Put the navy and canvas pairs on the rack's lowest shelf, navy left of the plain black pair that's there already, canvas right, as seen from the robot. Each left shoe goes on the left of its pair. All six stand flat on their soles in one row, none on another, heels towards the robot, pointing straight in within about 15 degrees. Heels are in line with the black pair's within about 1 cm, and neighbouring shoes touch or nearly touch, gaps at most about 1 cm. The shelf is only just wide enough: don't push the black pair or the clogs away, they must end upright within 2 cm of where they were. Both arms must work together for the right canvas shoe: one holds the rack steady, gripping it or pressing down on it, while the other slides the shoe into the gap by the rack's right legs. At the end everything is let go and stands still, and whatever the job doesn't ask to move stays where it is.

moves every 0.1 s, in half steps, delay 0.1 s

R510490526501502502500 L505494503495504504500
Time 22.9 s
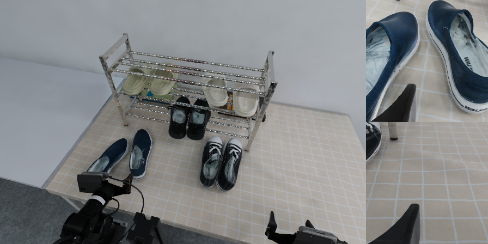C548 R586664297526539589597493475100 L436668337518545588598485487100

R518480553501502504500 L512490505490506507500
R526468572506504505500 L514484506488508508500
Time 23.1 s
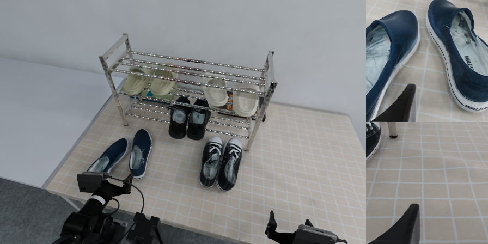C548 R586665299526541588597493475100 L436668336518547586598486487100

R527472584510504505500 L516478512489510512500
R527478590511504507500 L515478516491510511500
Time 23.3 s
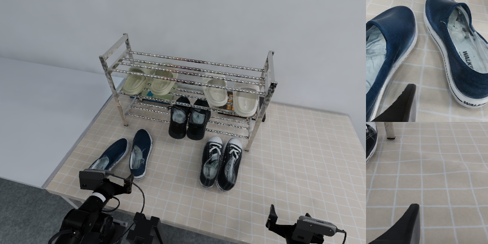C548 R588664304526542587596494474100 L437667337519551584598488485100

R524484587511504507500 L513478517493510512500
R499478567514502504500 L510480520493510512500
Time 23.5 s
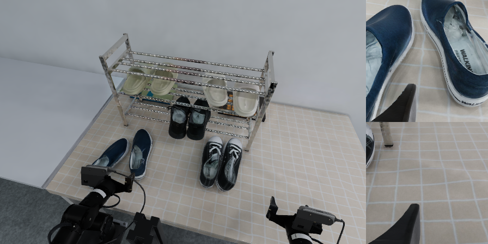C548 R590664311526543587596497473100 L438666338520555581598491482100

R478486540509500502500 L506484515497506509500
R459490525 L508486519497506509500
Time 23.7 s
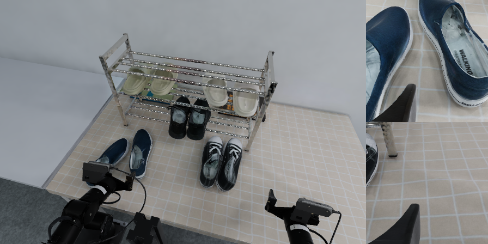C548 R589663316523540589597500474100 L438665339519558579598494480100

R472498512499506496500 L506488515498504507500
R474498510498508494500 L506488515498506509500
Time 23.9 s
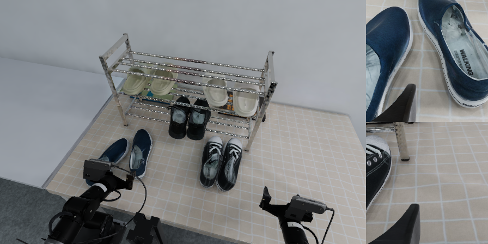C548 R585663318521540589597502476100 L438665339519560578598496479100

R457498511498506494491 L508488519497508511500
R435494513498502494491 L507488523496510514500
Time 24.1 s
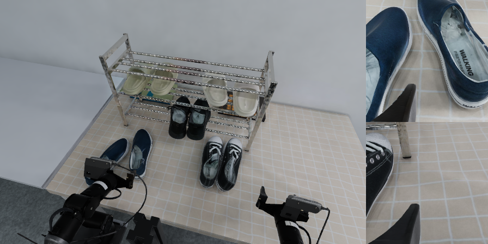C548 R582664318522541589597502475098 L439665340519561577598497478100

R429494513498502494500 L507488525496510516500
R426494512498504494500 L512488526495508512488
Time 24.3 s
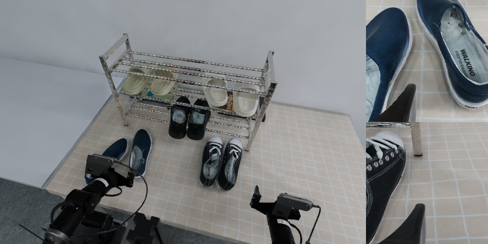C548 R575664319522541588597501476091 L439665341518564575597500476100

R422496513 L516490526494504508488
R420496511501502498500 L519490528493500506494
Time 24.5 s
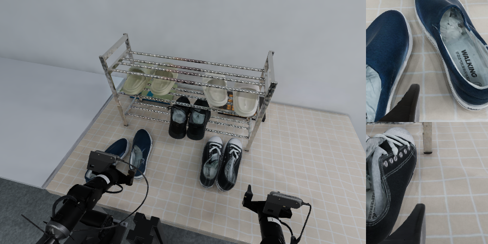C548 R569664320523542588597499476091 L440664343517566573596504474092

R419498514501500498491 L523492527492494500476
R417500514501500498491 L524494526491488497476
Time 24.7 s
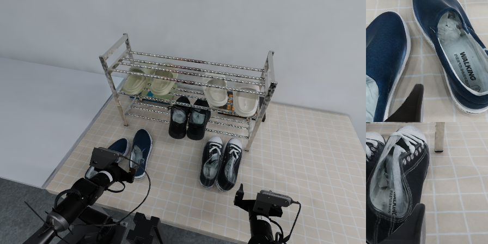C548 R562664321523542588597498476089 L441664345517568571596505473083

R417502516 L523498522488484495488
R418508520 L523500522488484493476
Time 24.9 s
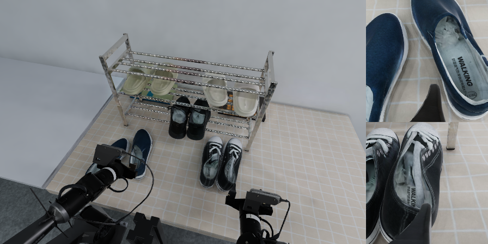C548 R555665322523543587597497476083 L443663347515570570597503476066

R420512524501502496500 L523500522488484493477
R422514525 L525500522488486493489
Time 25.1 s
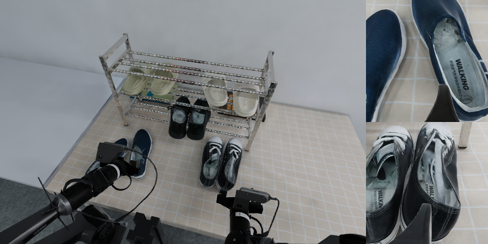C548 R548666324523543587597496476083 L445664348513572568598500481049

R425518529 L527502519488486495495
R426522532503502495500 L527506519488486495495
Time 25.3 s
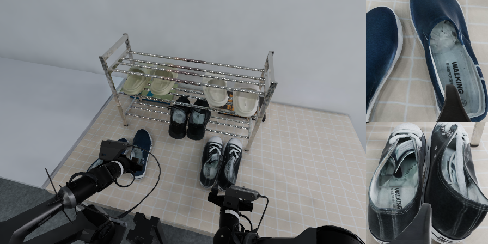C548 R542667326523543587597496476083 L447664350512574566599498484043

R433522533505502496500 L522506518488486495500
R451516523505502496500 L517504514491490497500
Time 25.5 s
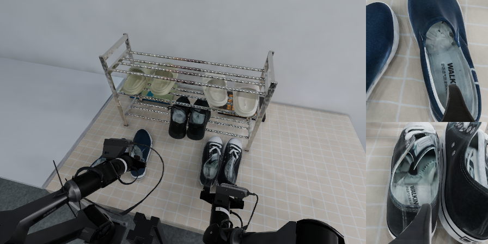C548 R536669329524543587597495476083 L449664351511577563599496488039

R460514520 L514504511493492498500
R464510519 L515506508493492498500
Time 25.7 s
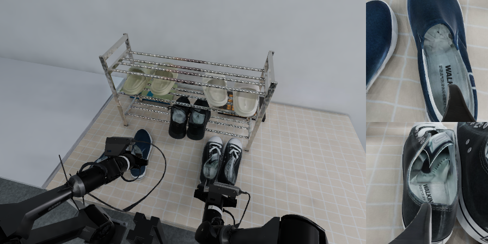C548 R532671331525542587597495475083 L450664353510578562599495491039

R466510519 L514508506493492496500
R470508517503502497500 L512506507493494498500
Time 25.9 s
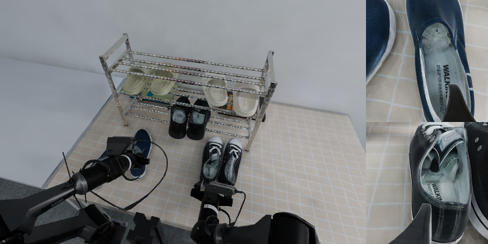C548 R529673332525542587597495475083 L451665353509579561600494493039

R475508516 L511504507494496500500
R481506512503502495500 L510502505495496497500
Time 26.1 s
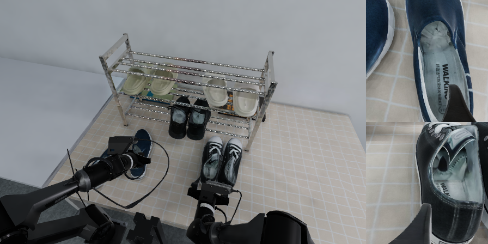C548 R526674333525542587597495475083 L451666354508580559600494495039

R484504511 L507504504495496497500
R484504511 L507504504496496499500
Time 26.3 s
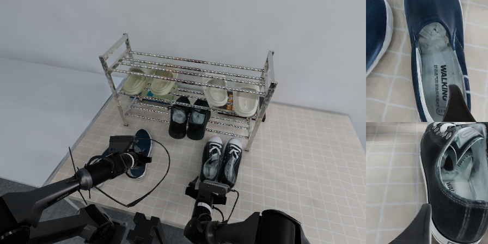C548 R525674334525542587597495474083 L452666354508581559600493495039

R484504511 L507504504496496499500
R486504508 L507504504495494497500
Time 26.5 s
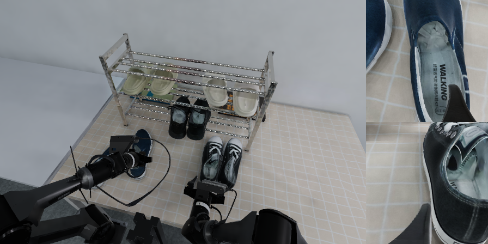C548 R523675335526542587596495474083 L452666354508581558600493496039

R492502507 L505502503
R495500506 L504502501
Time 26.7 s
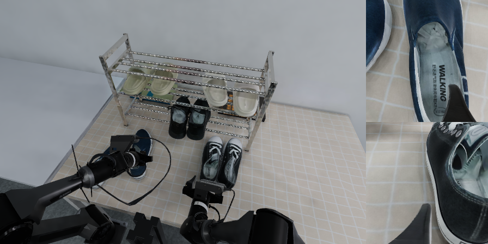C548 R522675335525542587597495474083 L453666355508581558600492497039

hold
hold
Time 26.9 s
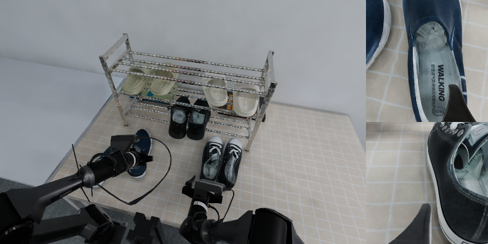C548 R522675335525542587597495474083 L453666355508582557600492498039

hold
hold
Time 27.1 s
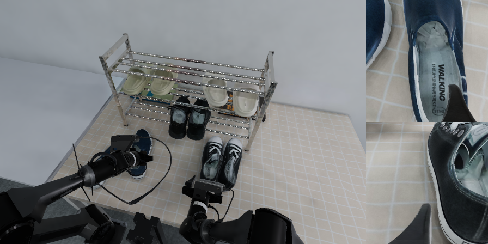C548 R522675335526541587596495474083 L453667355507582557600492498039

hold
hold
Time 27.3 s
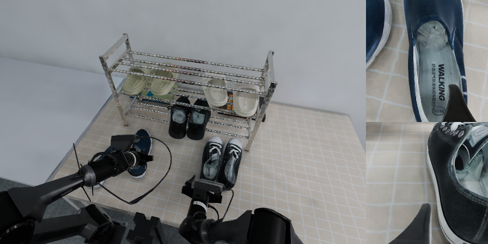C548 R522675336526541587596494474083 L453667355507582557600492499039

hold
hold
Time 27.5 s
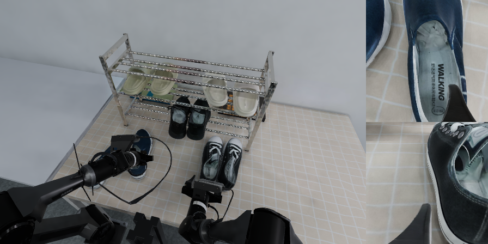C548 R522675336526541588596493474083 L453667355507582557600492499039

hold
R507510525502500499500 L503526510
R515522552 L506550519
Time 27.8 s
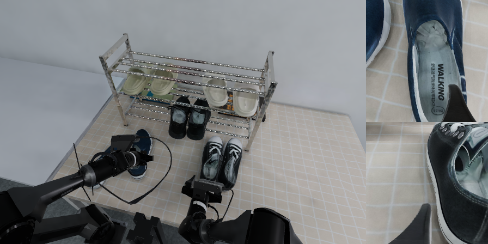C548 R522675336527540588596493474083 L453667355507582556600492499039

R515520550 L505546517
R511526559 L502550520
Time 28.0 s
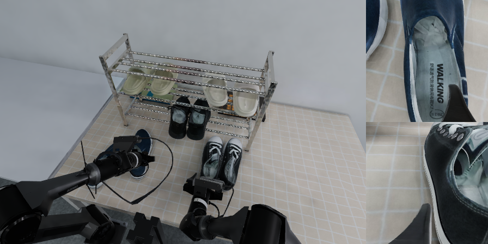C548 R524677340528539587596491473083 L454671356507583556600492499039

R511532566 L499556525
R507528550 L499544519
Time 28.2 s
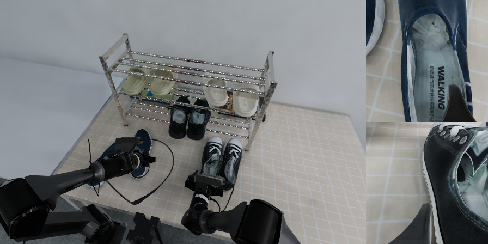C548 R525679344529539588596491473083 L454675358507582556600492500039

R505522536 L500532513
R504516526 L498524509
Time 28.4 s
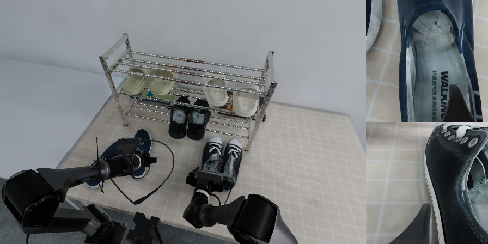C548 R526681349528539588596492473083 L455679360507582557600492500039

R504512520 L497518503
R502508512 L496512499
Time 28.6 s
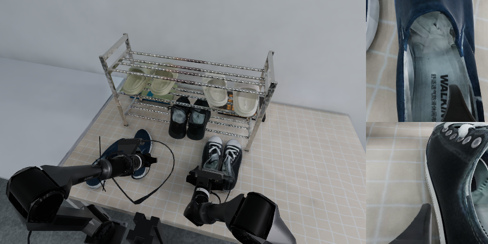C548 R526682350528539588596492473083 L455680360507582557600491499039

R500506506501498504460 L495506497500502500462
R499504502501498504460 L495506497498502501462
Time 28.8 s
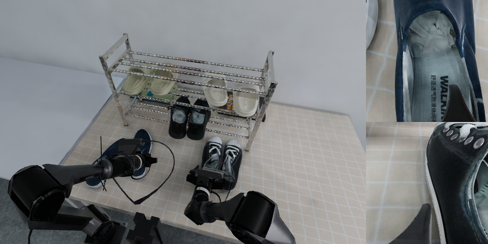C548 R527682351528539588596492474076 L455680361508582557600491499031

R499504502499498504460 L495506497499502502478
R498504501499498502460 L497506497499502502490
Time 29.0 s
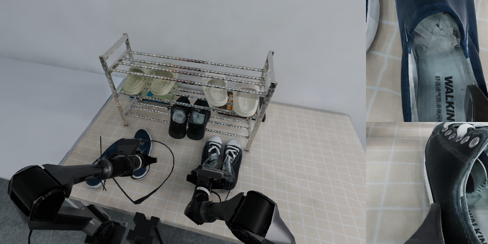C548 R527682351527539588596492474070 L455680361508582557600491500011

R498504501499500502460 L497506497498502501490
R499504498 L497506497498502501490
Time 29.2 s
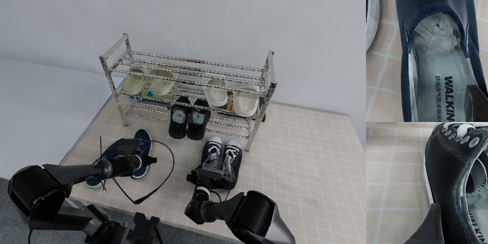C548 R527682351527539588596492474070 L455680361508582557600491500011

R491492490 L498490494501504502490
R483480484 L498474492
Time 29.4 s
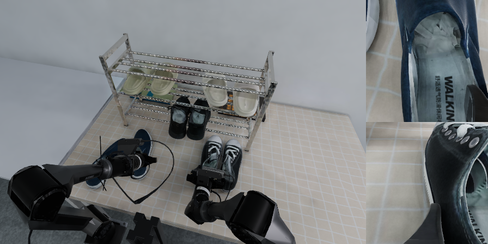C548 R527682352527539588596493474070 L455680361508582557600491499011

R480462475 L497450490501510502490
R478442469 L498428494502516501490
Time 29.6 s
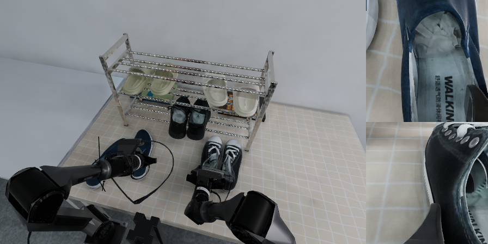C548 R526682351527540588596493473070 L454680360509582556600491497011

R486416469501498502490 L502406506506524500490
R500392473 L505394515508530498491
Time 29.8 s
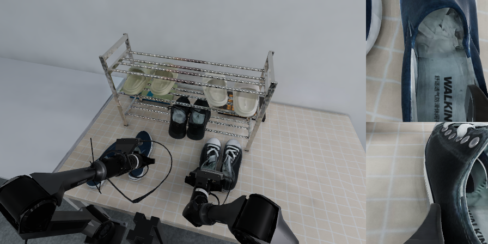C548 R524681348526543586596494474070 L453676358509584554600493494011

R521374481508496500490 L512384526510536497491
R535368485508494498490 L518382532511540497491
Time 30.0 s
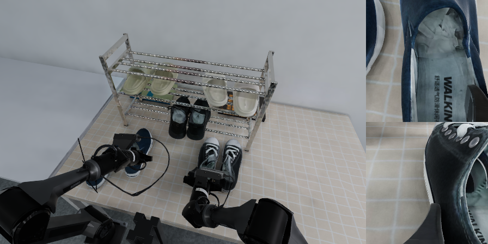C548 R523674345523545586597496476070 L452670358512585552599493488011

R531402491507496496490 L519408528511530497491
R522438498507500496490 L516436520513518496491
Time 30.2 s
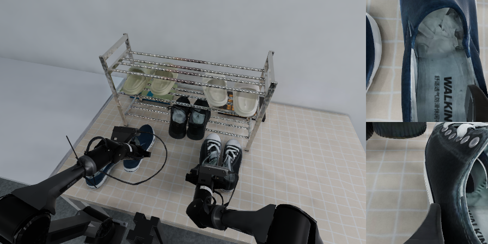C548 R525666344521544587598497479070 L453664360518585549597493478011

R515464500507502496490 L511456516513506494491
R513470500507504496490 L508460514513502494491
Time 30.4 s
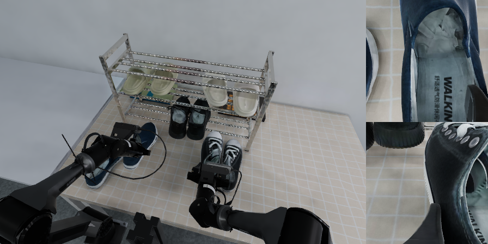C548 R526664344520544587598496479070 L454662360520586548596493473011

R511468503507504496490 L509460516513502494491
R509466503508504498490 L510460518515502494491
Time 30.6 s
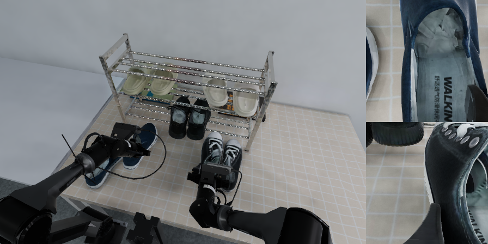C548 R526664344520545587598496479070 L454662360520586548596493473011

R509470503508504498490 L507464517513500494491
R506476505508502498490 L506476513509500495491
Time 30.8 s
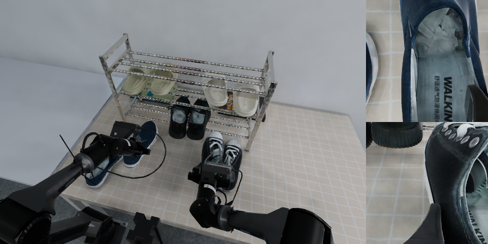C548 R526662344521544587598495479070 L454660361521584550596493472011

R503484503 L503486510506500498491
R499490502 L502494506
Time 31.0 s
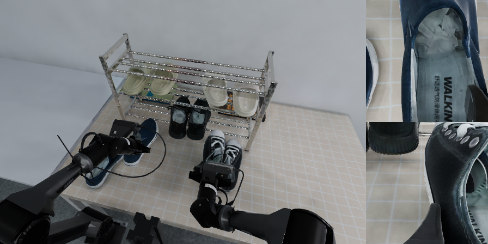C548 R527661344522542588597495478070 L454658361522583551596492472011

R496494501 L501496504
R494496502
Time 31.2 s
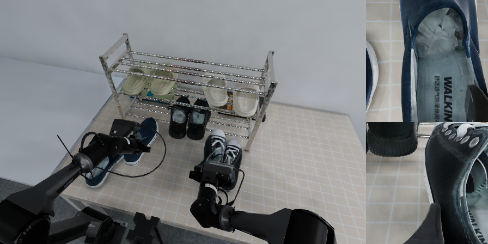C548 R528660344523542588597495477070 L455658362522583552596492472011

R494498502
R496498501
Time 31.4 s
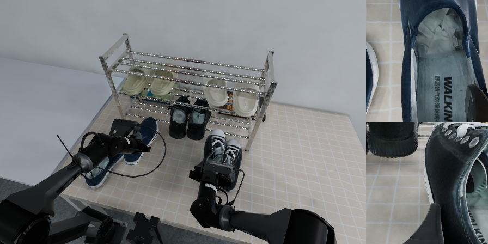C548 R527660344522542588597495478070 L455657362522582552596492472011

hold
hold
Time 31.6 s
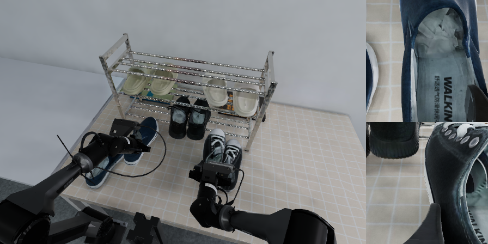C548 R527660344522541588597495478070 L455657362522582552596492472011

hold
R509498529500502500490 L507500529503498495491
R519496557502504499490 L515498558504496493491
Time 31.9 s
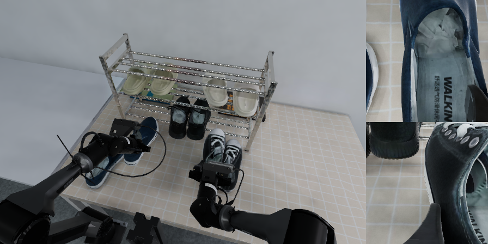C548 R527660344522541588597495478070 L455657362522582552596492472011

R522496567503504497490 L518498568506496492491
R522504573501504496490 L522498575506496492491
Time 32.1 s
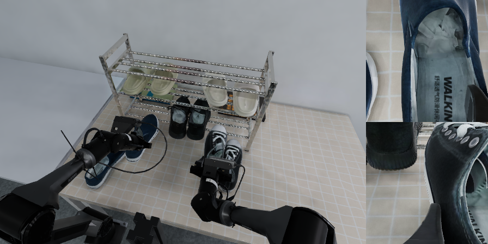C548 R529658349524540589597496476070 L456657367523581554596491473011

R519510578 L522500579504498493491
R517510576499500496490 L520502575502498493491
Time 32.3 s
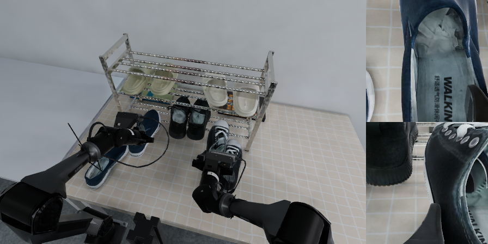C548 R532657355526538589596495474070 L458656374524579556596489474011

R515512579 L523504577
R516512581 L525504578
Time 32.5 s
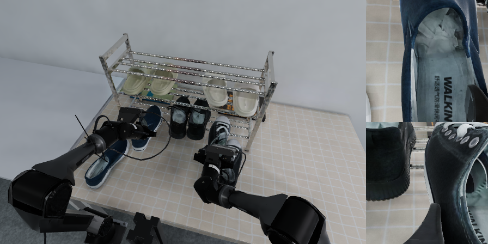C548 R533657361527538589596495473070 L460657380525579556596487475011

R515512585 L525504582502500499491
R509512560 L517504556
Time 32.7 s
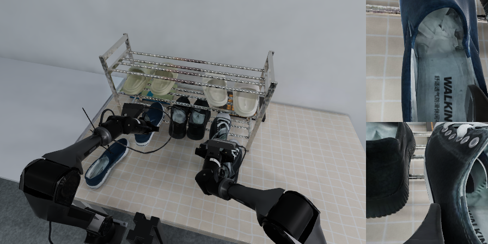C548 R535658368527537589596494473070 L462657387526579556596487475011

R508512560 L517506556
R509514564 L518508559
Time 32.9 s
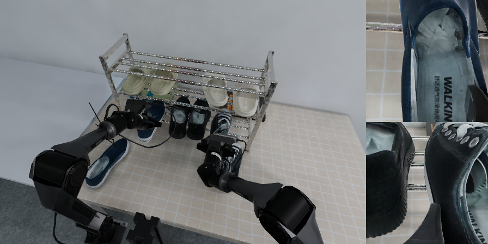C548 R537658373528537589596494473070 L463657392526578557596487475011

R508514569 L521508563
R505512546 L512506540
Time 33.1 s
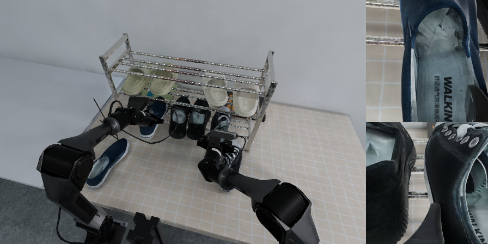C548 R538659379527538589596494473070 L465658398526578558596487475011

R503512539 L512508532
R499510538 L510510528
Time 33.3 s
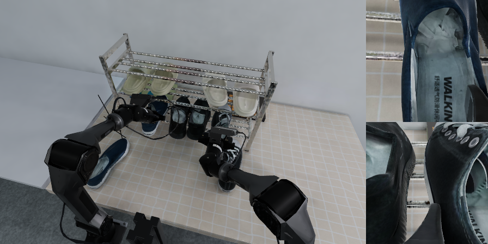C548 R539659383528538588596494473070 L466658402526577558596487475011

R499510540499498502490 L510510528
R500510535 L509510522
